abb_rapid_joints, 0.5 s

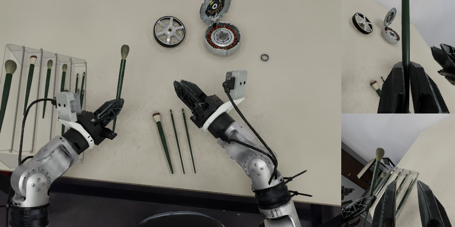R joints -28 -18 7 -7 75 31 -6, 391 -29 179, 79 60 5, 46 -55 -70, 25. L joints -26 39 4 -6 -84 51 -2, 367 101 166, 72 -68 -14, -48 -63 61, 7. Camera 0 4 849, 44 -1 -90, -7 -100 -2
T_ROB_R: MoveAbsJ [-27.8,-17.6,7.0,-6.6,74.8,30.6,-6.2], vmax, fine, tool0;
T_ROB_R: g_MoveTo 24.5;
T_ROB_L: MoveAbsJ [-26.4,39.1,3.8,-5.6,-83.5,50.9,-2.0], vmax, fine, tool0;
T_ROB_L: g_MoveTo 7.1;

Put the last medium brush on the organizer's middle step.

T_ROB_R: MoveAbsJ [-29.1,-20.6,11.7,-12.6,73.6,40.4,-27.3], vmax, fine, tool0;
T_ROB_R: g_MoveTo 24.7;
T_ROB_L: MoveAbsJ [-30.7,50.1,4.1,-5.4,-85.2,61.0,12.3], vmax, fine, tool0;
T_ROB_L: g_MoveTo 0.0;
